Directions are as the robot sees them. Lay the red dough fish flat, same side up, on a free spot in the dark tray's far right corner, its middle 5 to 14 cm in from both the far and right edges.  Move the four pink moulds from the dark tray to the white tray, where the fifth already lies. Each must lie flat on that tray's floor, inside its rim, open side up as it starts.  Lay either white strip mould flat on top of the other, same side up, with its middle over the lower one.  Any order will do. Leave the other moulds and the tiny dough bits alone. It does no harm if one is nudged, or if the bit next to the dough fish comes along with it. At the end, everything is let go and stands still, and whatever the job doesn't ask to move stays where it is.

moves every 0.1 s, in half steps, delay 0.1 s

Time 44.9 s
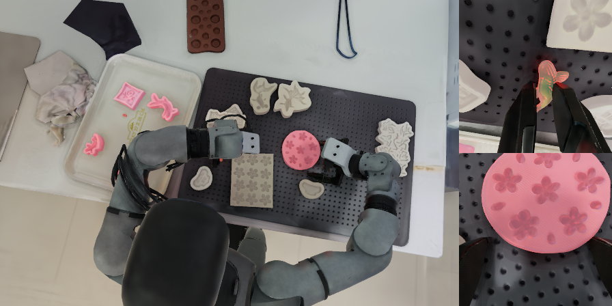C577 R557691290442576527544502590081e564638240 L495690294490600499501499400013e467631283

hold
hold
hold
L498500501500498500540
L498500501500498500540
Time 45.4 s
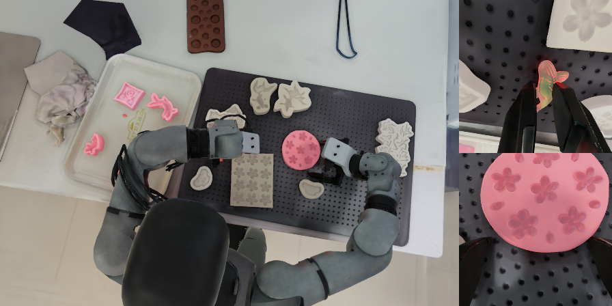C577 R557691290442576527544502590081e564638240 L494691294490599499501500400019e467631283

L501500498500500500534
L504500499499500498515
L504500499499500498505
L504500499
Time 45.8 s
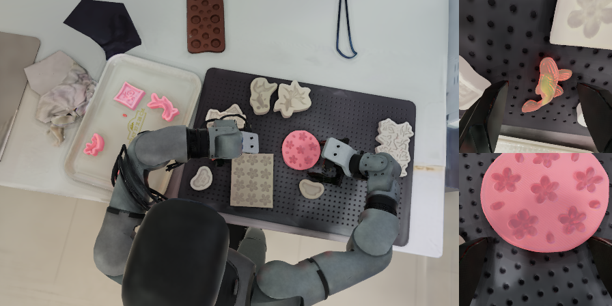C577 R557691290442576527544502590081e564638240 L494691294489599500502500400058e467631283

hold
hold
L500480500
L500462500
L504438501501500498500
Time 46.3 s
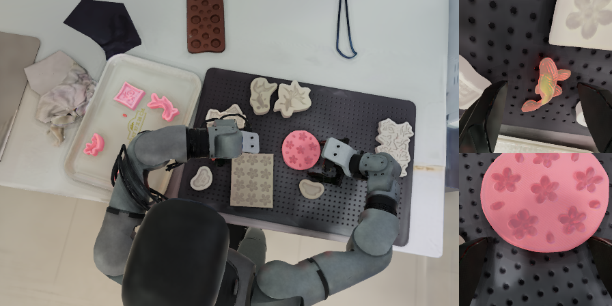C577 R557691290442576527544502590081e564638240 L495689295490600500502500400058e467630283

L506430500500502494500
L533450501499504482523
L561476502498508469523e500478494
L558494501497508474513e505488495
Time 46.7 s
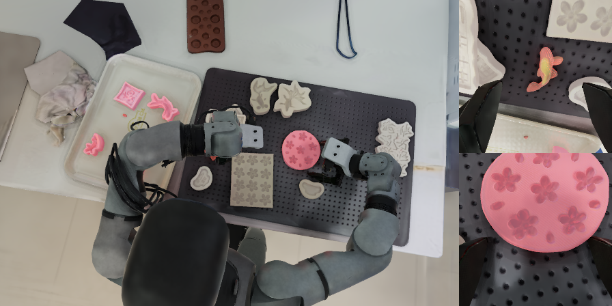C577 R558691290442576527544502590081e564638240 L498679295497600500500500400073e466623282

L564494506498508469500
L570498508499508465500
L560498509500508471500
L568496507499508467500
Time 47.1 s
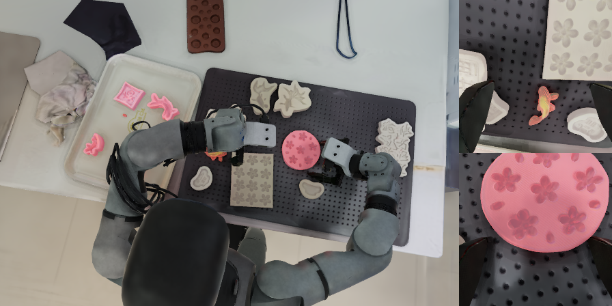C577 R558691290442576527544502590081e564638240 L509679295516599498495499400080e467623282

L575496509499510465500
L563498510499506471500
L561498511500506471500
L556500510499506471500
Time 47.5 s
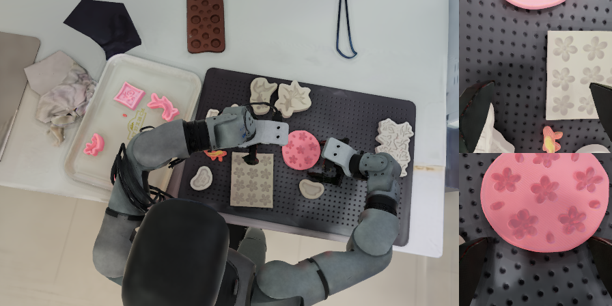C577 R558691290442576527544502590081e564638240 L520679296533594495490498400080e468626282

L558500509499508471500
L542496509501506479500
L535496507500504484500
L530498504500504485500
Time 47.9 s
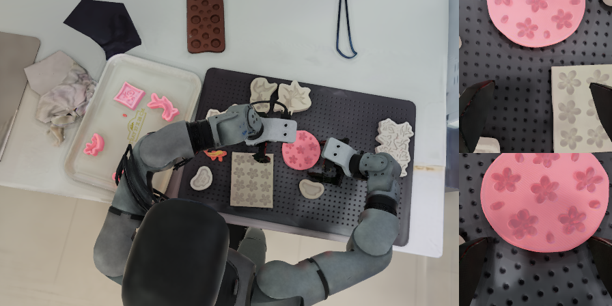C577 R558691290442576527544502590081e564638240 L528680297545589492486498401080e470630282

L528500505500504485500
L524498506499502488500
L522498504499502490500
L519498503500502492500
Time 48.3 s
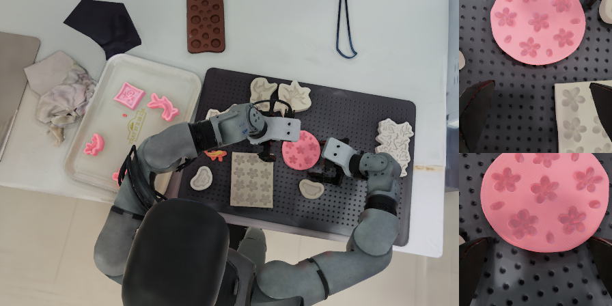C577 R558691290442576527544502590081e564638240 L532680297552585491485498401080e471632281

L518500504500502492500
L519500503500502492500
L513498503500502494500
L507498502
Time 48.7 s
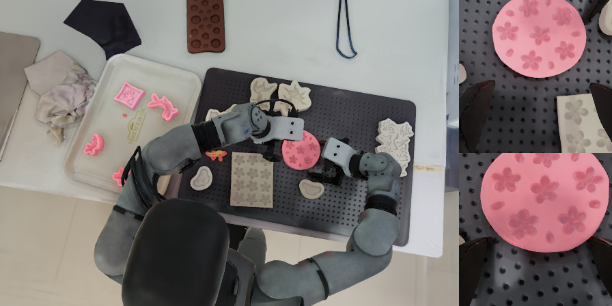C577 R558691290442576527544502590081e564638240 L535680297555583489484498401080e472633281

hold
hold
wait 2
R501500502498498499500 L502516501
R501500504 L505534503
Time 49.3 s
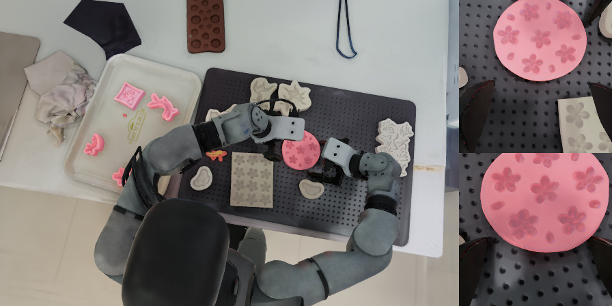C577 R557691290441576527544502590081e564638240 L536680297556582489483499401081e473634281

R502500508497498495500 L511544501
R504500507498496494500 L513542501
R504502507498496494500 L515534502
R503502505498496494500 L515528502
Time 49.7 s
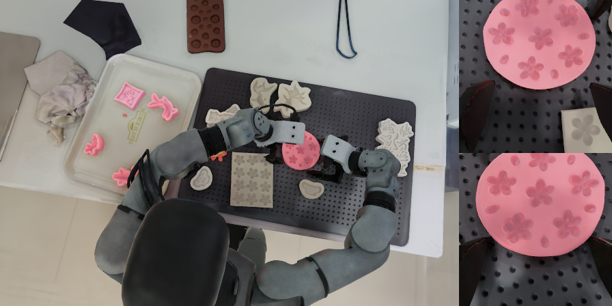C577 R557691291442577526543502590081e563639241 L538687297557581489483498401081e475638279

R503500503498496494500 L509518504
L500510506
L497504503
L496504499
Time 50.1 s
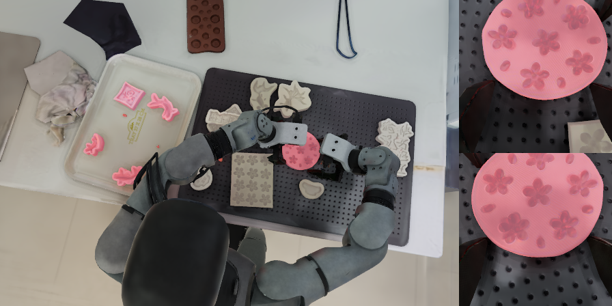C577 R558691292443579525542502591081e562639242 L540689297557581489483499401081e478640277

L496504499
L496504501
R500500500500500500473 L498504499501500502474
R500500500500500500473 L500502500500500500474
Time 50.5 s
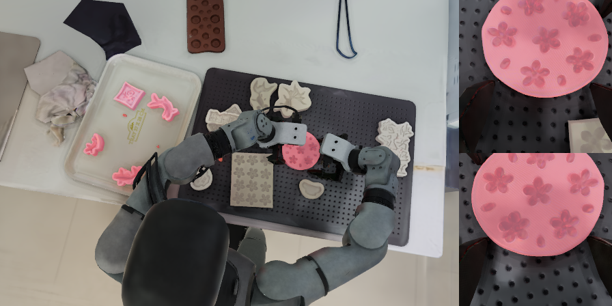C577 R558691291444579524541502591076e562639243 L539689297557582490483499401076e478640277

R501498502500500500484 L501500498500500500484
R492498502 L509496494
R492498502 L509496494
R492498502 L507496494
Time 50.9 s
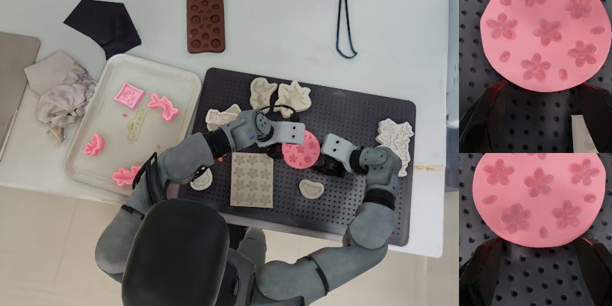C577 R559691291445580524543502590057e563638242 L538690298555583491485499401057e478640278

R492498502 L507496494
R494476502 L507476494
R494456502 L507454496
R492440502 L505438495
R490440501 L502434493
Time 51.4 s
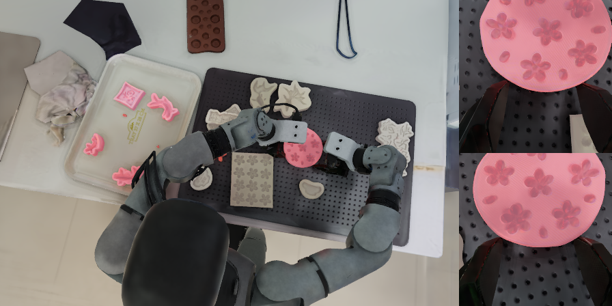C577 R560686292446580525543501590056e563636242 L539686298556583492484501401056e478637278

R487460499 L502456493
R489482499 L504478491
R490496501 L504492493
R490496503 L505492495
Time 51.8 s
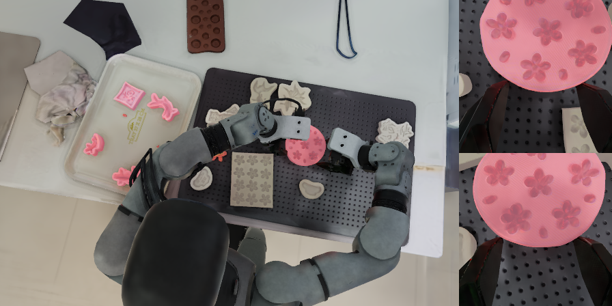C577 R559681291446580524543502590056e564632240 L539680298555583491485500401056e477634278

R490496503 L505492497
R490496503 L505492495
R492496502 L505492497
R493496504 L505492497
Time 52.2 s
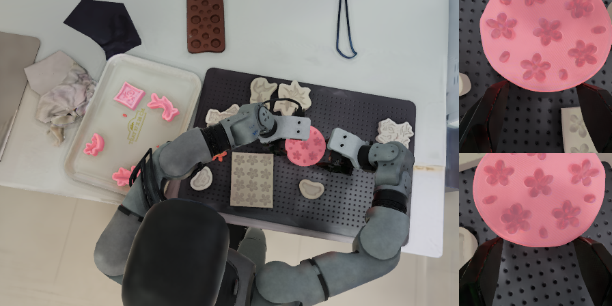C577 R559681291445580524543502590056e564632240 L538680298555583491485499401056e476633279

R462496506 L475492498
R434496509503496503500 L444492500499498496500
R433498506501494504500 L447494496
R432502502 L445500490
R428502503498496501500 L442496493
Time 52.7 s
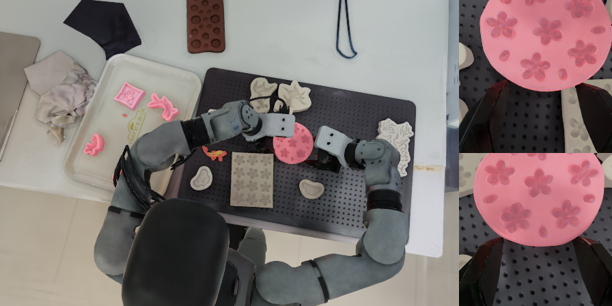C577 R551680293444579524541502591055e564630239 L530680299556583492486499401055e466633283

R433498506 L447494496499500498500
R432502502 L446496492
R428500503500496500500 L440494493499500498500
R435498505 L447492496
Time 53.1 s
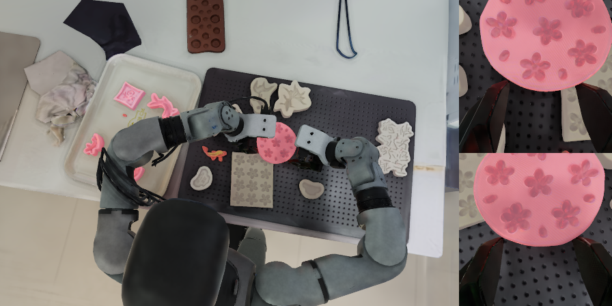C577 R540680294444580523540502592055e564628239 L519680300555583493488499401055e455633285

R433500506 L447494496499500496500
R427500505500496500500 L439496498
R433498504 L446494498499500496500
R433500504 L447494496499500498500
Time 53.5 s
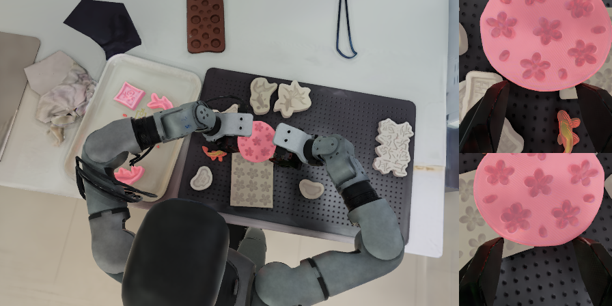C577 R528680295444580522538502592055e563628242 L507680300556583493490499401055e444632284

R427498505501496502500 L437494498
R434496507 L444496500e447508481
R432494508 L444498499502500499500e451510478
R425494508502496501500 L438496502
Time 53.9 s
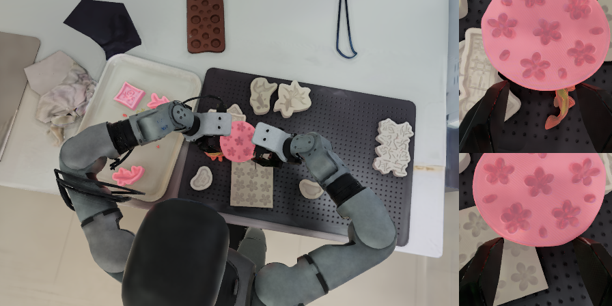C577 R518681295443580519537504593055e561628247 L496680300556582494491498400055e434632281

R432490510504496501500e481516530 L443490503
R434492507e477518531 L447492502501502498500
R428492511504496501500 L438494502501500498500
R434490509506494500500 L445496502
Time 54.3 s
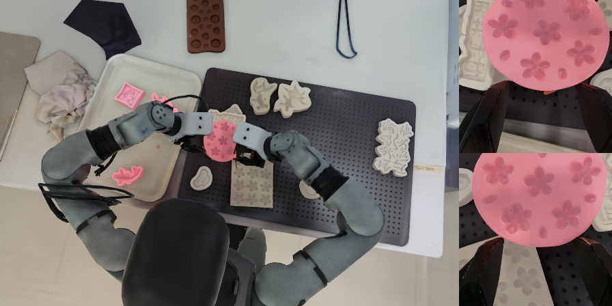C577 R507681296443580519536504593055e557631252 L485679301556583495493499400055e426632276

R432490508504494501500 L444500500
R426490510503496503500 L436500503501500498500
R430488510503496503500 L440500502
R433486514503498505500 L443498503
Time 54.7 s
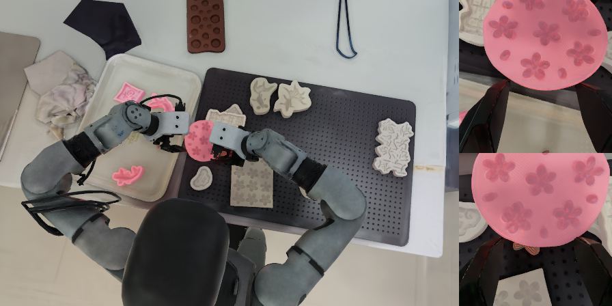C577 R495682296444581517533503594055e551632259 L473679301557582495495498400055e419631270

R425488514503496505500 L435498505502500499500
R431488514505496505500 L441500503
R429486515505498505500 L439500506502498499500
R423486514503498505500 L433500506
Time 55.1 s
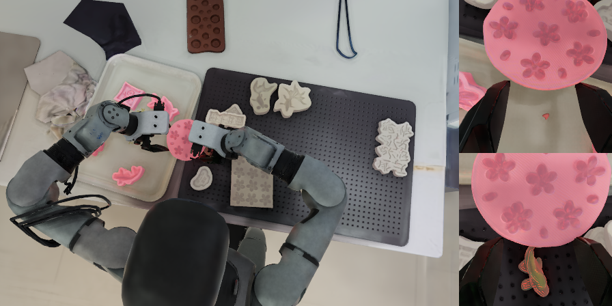C577 R485682297444581516531503595055e543634264 L463679302557582497496499400055e415629264

R429486513503498505500 L438500502
R429484515503498505500 L439500504500498500500
R421484515504496507500 L433500504
R429486515504496507500e442510514 L436502503
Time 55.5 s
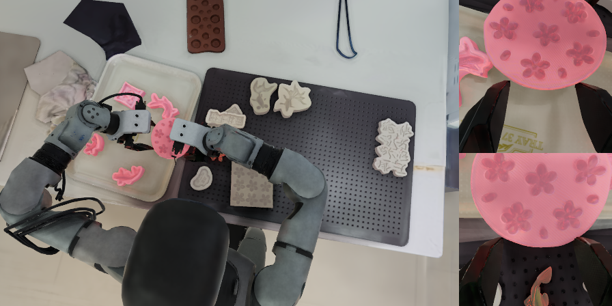C577 R474682298444582515530503595055e534634268 L452679302557582498497499400055e413629261

R427484515504498507500 L437502504500498500500
R419482515504496507500 L429500505499496498500
R429486513505496505500 L436502501
R428484517506498507500 L437500504
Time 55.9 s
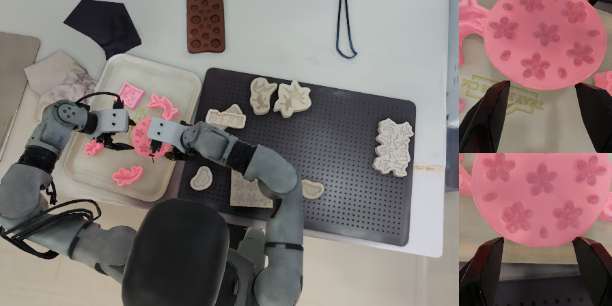C577 R462682299444582514528503596055e522635270 L440679303557582498498499400055e412629259

R425486514504496507500 L436500503499496498500
R429488515504496507500 L438502502
R452504513506496507500 L459516503
R465516509505498505500 L478528502
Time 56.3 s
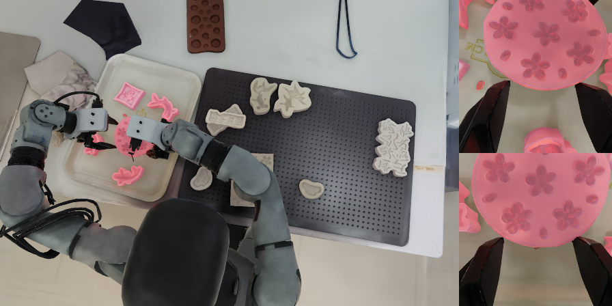C577 R452682301443581513527503596055e511634269 L430679304557582500500500400055e412631260

R473524507505496505500 L482534496
R477518506505496505500 L487526497498496499500
R483514507505496505500 L493522498
R489512505505498503500 L499520496
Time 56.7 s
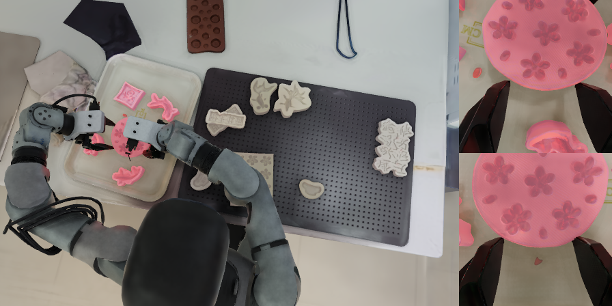C577 R449686302443581514527503596055e507637267 L427684304557582500501500400055e413634262

R491512505505498503500 L501522496
R490512503505496505500 L501522496
R490512503505496505500 L501522496
R488512503505496505500 L499522496
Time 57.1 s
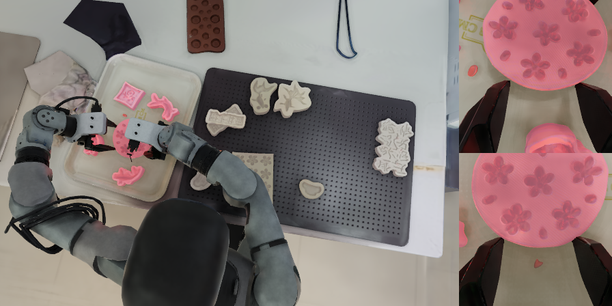C577 R449689302443581514527503596055e506638267 L427687304557582501501500400055e413635262

R488506503505498503500 L498516494
R488500503505496503500 L498510494
R490498501505496503500 L500504494
R490498501505496503500 L500504494
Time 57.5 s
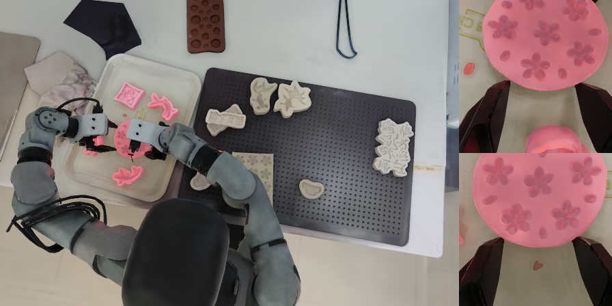C577 R449691302442580513527504596055e506639267 L427689304557582501501500400055e413636263

R490498501505496503500 L500504494
R490498501504496501500 L500504494
R490498501504498501500 L500504494
R490498503507498502500 L500504494
R489498499505496503500 L500504494
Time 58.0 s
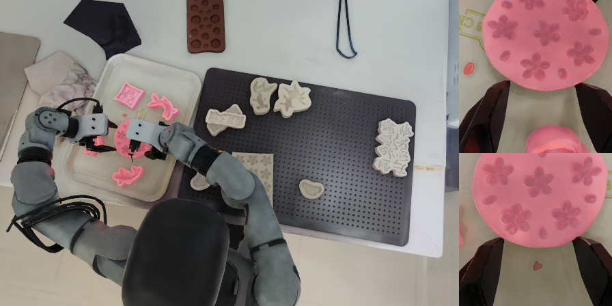C577 R449691302442581513527504596055e506639267 L427689304557582501501500400055e413636263

R490498501505496503500 L500504494
R489498499505496503527 L500504494498500499526
R492498500505496503527 L500504494498500499526
R492498500504498501516 L500504494496500499516
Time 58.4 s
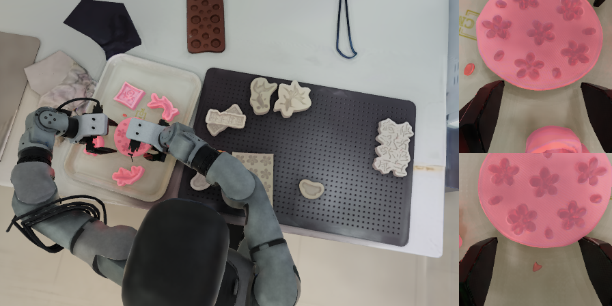C577 R448691302442580514527503596072e506639267 L427689304558582501501501400072e413636263

R491498496 L498504494
R496498499 L498504494
R496498499 L499502496
R495498497 L499502496
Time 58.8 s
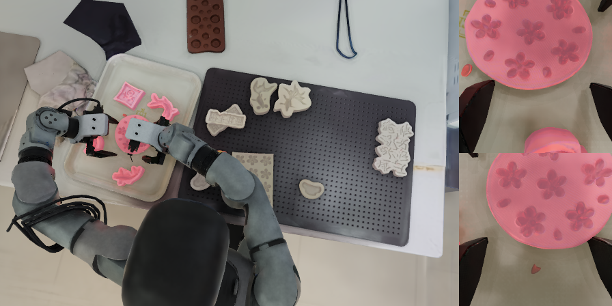C577 R448691302442580515528502596081e506639267 L427689304558582500501499400081e413636263

R505482495 L489490499
R515466494 L481478499
R525444487 L478460502
R539438490 L475446507505496503500
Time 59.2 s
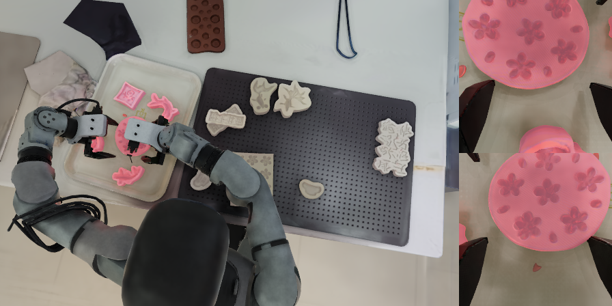C577 R448686301440578515525501597081e510638268 L427687303559581497498497400081e413636263

R566456491498502499466 L472442503503494503500
R579478487498502501465 L473446501501494504500
R589492484499502502478 L475450500499494504500
R558498486 L475466500499492504500
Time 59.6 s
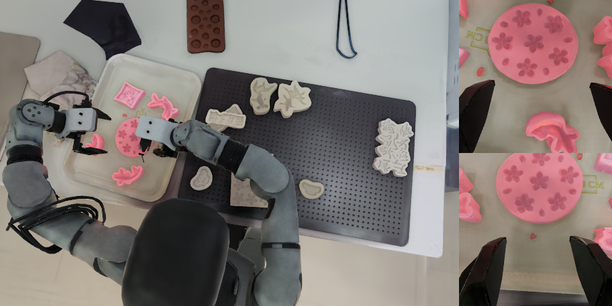C577 R458679300438577514524501597049e522635270 L425677304560580498497500400081e413633262

R561498488499502502500 L478490496497492505500
R572500491499502502500 L483510490492494502500
R591500492499502504500 L484508496495494503500
R560498490 L485502500497494503500
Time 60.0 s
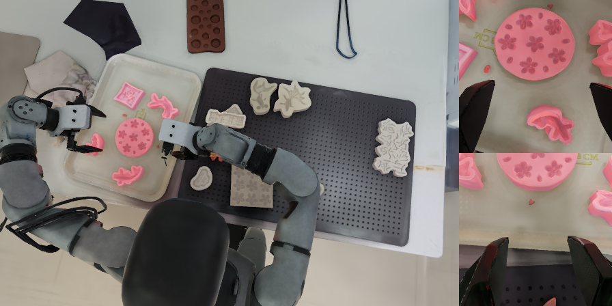C577 R470679298436576514524502597047e534636267 L424674304559581499498500400081e413630262

R562502492501500502500 L485502500499494502500
R573508493501502502500 L487502499
R586510498 L492500500
R564508493502502499500 L497498503
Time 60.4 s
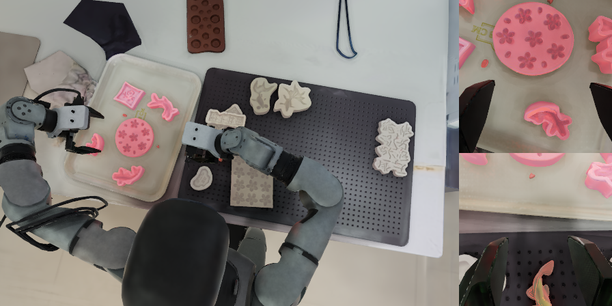C577 R480678296433573514523503597047e545636263 L423675303558581499500499400081e414630262

R553506496502502499500e537512469
R551510497e532514471
R549506504502504499500
R543502505
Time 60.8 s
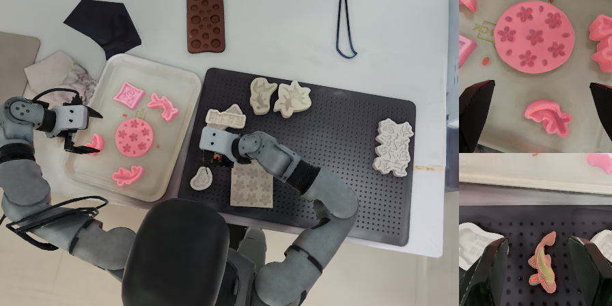C577 R488680294432572513521503598047e551638258 L422675303558581499501499400081e414630262

R536502505
R534504503500504500500
R532504504
R533504506499506498500
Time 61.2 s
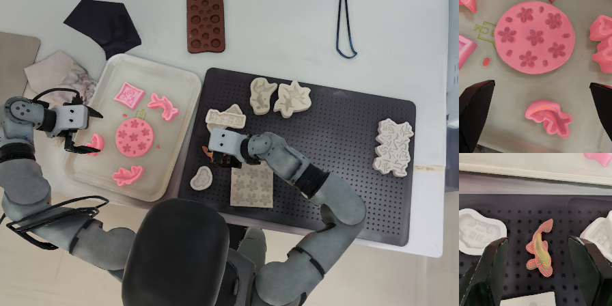C577 R492680293430571512520503598047e554638255 L422675304558581499500499400081e414629263

R533504506501508498500
R531506506499508498500
R524506506499506496500
R518504506499506496500
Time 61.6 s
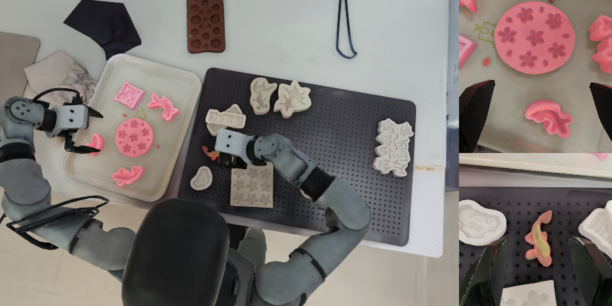C577 R494680293429570513520502598047e556638253 L422675304558581499500499400081e414629263

R519504509499508496500
R519504509499508496500
R519504509499508496500
R519504509499508496500
R515504508499506496500
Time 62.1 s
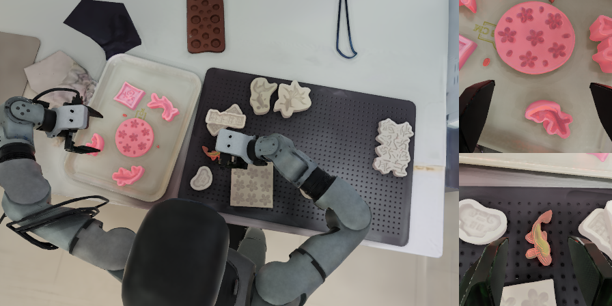C577 R495680293430570513520502598047e556638253 L422675304558581499500499400081e414629263

R512504505
R507504504
R505502503
hold
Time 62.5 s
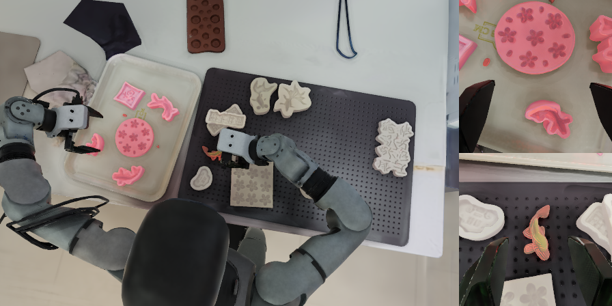C577 R496680293431571514522502598047e556638253 L422675304558581499500499400081e414629263

hold
hold
R495516503
R491534505500502500500
R486546504
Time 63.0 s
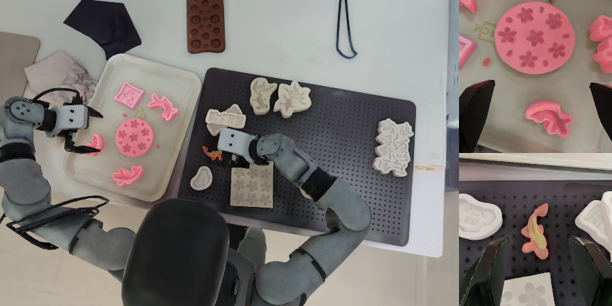C577 R496682294431571514523503597047e556639253 L422675304558581499500499400081e414629263

R488548503
R492544502
R496542501
R498526499
